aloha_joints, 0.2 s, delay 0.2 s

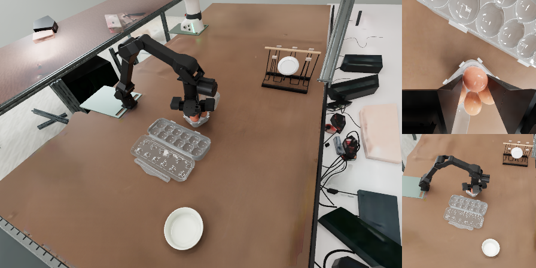R joints 0 123 99 -68 0 73, 401 0 55, -5 0 -100, -96 -29 4, 41. Camera 752 -531 651, -35 56 -75, 90 42 -11
[-0.005, 2.150, 1.722, -1.188, -0.007, 1.268, 0.48]

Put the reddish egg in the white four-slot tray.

[-0.006, 2.150, 1.718, -1.186, -0.006, 1.268, 0.65]
